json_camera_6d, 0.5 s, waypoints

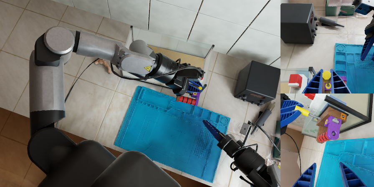R 261 119 943, -62 -65 43, 46 14 88, 38. L 224 -20 912, 81 36 47, -26 93 -27, 12. Camera 1055, 0 -27 -96
{"right": {"position": [0.261, 0.119, 0.943], "rotation": [0.633, -0.744, -0.216, 0.460, 0.137, 0.878], "gripper": 0.038}, "left": {"position": [0.224, -0.020, 0.912], "rotation": [0.531, -0.096, -0.842, -0.260, 0.927, -0.269], "gripper": 0.012}}

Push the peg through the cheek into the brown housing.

{"right": {"position": [0.261, 0.119, 0.943], "rotation": [0.633, -0.744, -0.215, 0.459, 0.137, 0.878], "gripper": 0.038}, "left": {"position": [0.220, -0.016, 0.924], "rotation": [0.514, -0.084, -0.854, -0.260, 0.933, -0.248], "gripper": 0.000}}
